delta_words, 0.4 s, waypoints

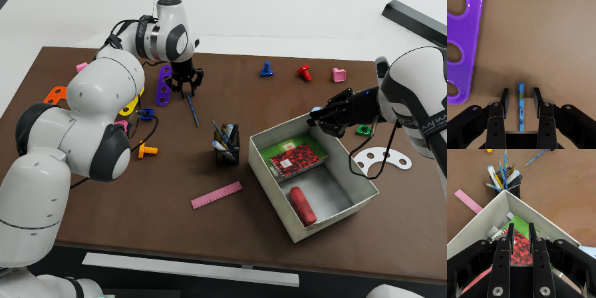R 208 583 427, -64 71 30, 44 1 90, 21. L -151 835 735, 3 99 -11, 95 1 31, 37. Camera 847, -2 86 51, 100 2 0

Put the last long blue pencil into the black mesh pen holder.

R right 0 tipaway 0 close 1 L up 21 near 2 tipaway 1 cw 1 tipright 2 close 37
